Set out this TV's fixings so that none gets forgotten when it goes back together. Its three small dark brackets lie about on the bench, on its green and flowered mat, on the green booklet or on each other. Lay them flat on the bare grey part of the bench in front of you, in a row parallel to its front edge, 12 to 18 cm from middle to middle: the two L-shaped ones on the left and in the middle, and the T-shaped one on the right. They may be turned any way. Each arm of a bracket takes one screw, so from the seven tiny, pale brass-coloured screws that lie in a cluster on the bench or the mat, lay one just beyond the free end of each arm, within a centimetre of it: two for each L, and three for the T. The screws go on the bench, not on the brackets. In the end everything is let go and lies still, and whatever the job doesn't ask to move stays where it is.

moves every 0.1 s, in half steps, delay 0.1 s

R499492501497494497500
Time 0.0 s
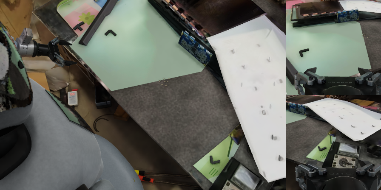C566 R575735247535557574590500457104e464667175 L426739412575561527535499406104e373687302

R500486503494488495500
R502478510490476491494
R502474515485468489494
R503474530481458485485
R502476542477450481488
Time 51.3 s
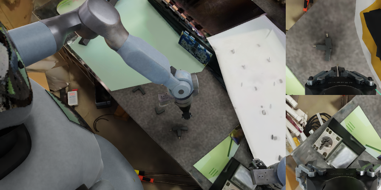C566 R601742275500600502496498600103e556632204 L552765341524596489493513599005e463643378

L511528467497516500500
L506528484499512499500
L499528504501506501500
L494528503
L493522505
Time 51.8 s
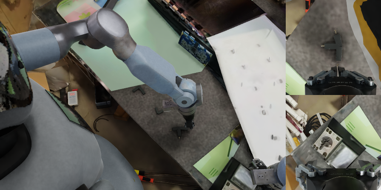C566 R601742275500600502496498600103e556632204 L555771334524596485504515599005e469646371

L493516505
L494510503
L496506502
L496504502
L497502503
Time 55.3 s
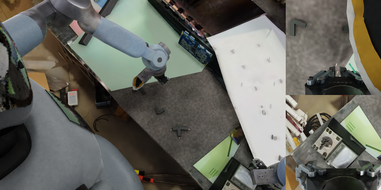C566 R601742275500600502496498600103e556632204 L523772392516598514435500576012e440644392

L503500497
L503500497
L503500497
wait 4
L500508500
L501514501
L500516500
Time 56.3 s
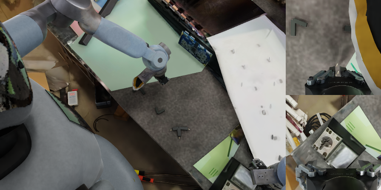C566 R601742275500600502496498600103e556632204 L524772392517598514435500576012e440645392

L499514501
L497510500
L499506501
L499504501500500500495
L499502501500500500495
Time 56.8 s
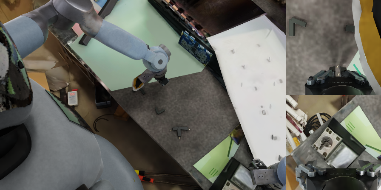C566 R601742275500600502496498600103e556632204 L524775392517598514435501576011e441646391

L497502500500500500495
L497502500500500500495
hold
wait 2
L497488500500500500508
L497476500
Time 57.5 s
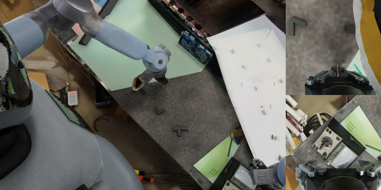C566 R601742275500600502496498600103e556632204 L524775392517598513435501576005e441646391

L505460486497504503500
L511450467495506506500
L518458433492510509500
L522472406492512512500
L524488394491512510500
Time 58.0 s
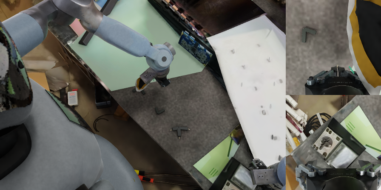C566 R601742275500600502496498600103e556632204 L524767383510599509438499578005e443643391

L523498401491510510500
L514510426493508510500
L512518437493508507500
L506522464495506506500
L502524480497504506500
